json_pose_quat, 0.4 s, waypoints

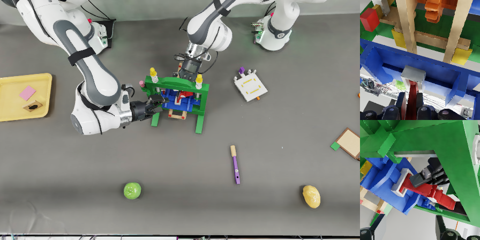R 482 -61 237, -41 71 -57, -28 50 82, 60. L 409 6 177, 72 -37 -59, 17 91 -37, 14. Camera 827 39 1061, -32 -4 -95, 0 100 -4
{"right": {"position": [0.482, -0.061, 0.237], "rotation": [0.120, 0.229, -0.857, -0.445], "gripper": 0.060}, "left": {"position": [0.409, 0.006, 0.177], "rotation": [0.402, 0.004, 0.892, -0.208], "gripper": 0.014}}

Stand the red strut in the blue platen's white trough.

{"right": {"position": [0.481, -0.061, 0.237], "rotation": [0.121, 0.228, -0.857, -0.446]}, "left": {"gripper": 0.029}}
